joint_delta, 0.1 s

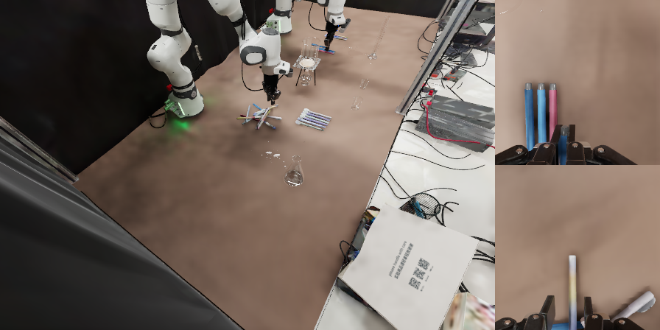R joints 14 11 16 -148 -7 159 -29, 381 -293 59, 0 0 -100, 91 -42 0, 31. L joints -16 14 -4 -146 4 160 -25, 422 373 41, -1 0 -100, 3 -100 0, 9. Camera 886 -1148 840, -38 45 -81, 82 56 -8

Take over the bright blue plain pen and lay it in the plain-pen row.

R506547486513469531522501 L503506501513499494504491
